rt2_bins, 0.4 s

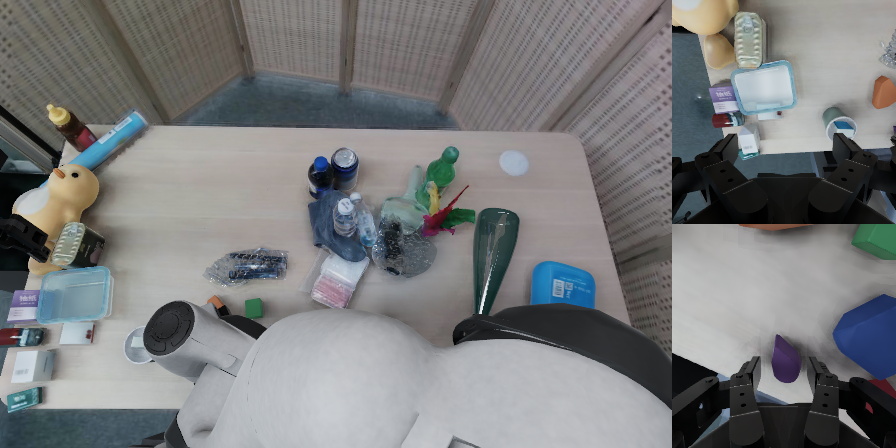R 187 133 32, -17 -11 -98, 54 -84 0, 43. L 348 447 280, -17 0 -98, -3 -100 0, 85. Camera 192 -26 854, 36 -1 -93, 3 -100 2

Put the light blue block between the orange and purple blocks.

0 128 128 128 128 128 128 126 128 128 128 128 128 128 0
